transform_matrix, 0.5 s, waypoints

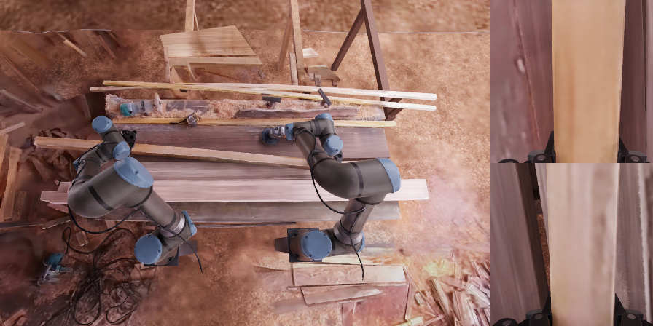R 408 -432 27, 0 0 -100, -99 12 0, 48. L 519 555 28, 0 0 -100, -99 10 0, 47. Camera 9 -29 1357, 30 -3 -95, -2 -100 2
right matrix: -0.119 -0.993 0.000 0.408 -0.993 0.119 -0.003 -0.432 0.003 -0.001 -1.000 0.027; gripper: 0.048
left matrix: -0.100 -0.995 0.004 0.519 -0.995 0.100 -0.002 0.555 0.002 -0.004 -1.000 0.028; gripper: 0.047

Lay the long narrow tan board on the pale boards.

right matrix: -0.119 -0.993 0.002 0.408 -0.993 0.119 -0.003 -0.432 0.003 -0.002 -1.000 0.027; gripper: 0.008
left matrix: -0.100 -0.995 0.003 0.520 -0.995 0.100 -0.003 0.555 0.003 -0.003 -1.000 0.032; gripper: 0.007
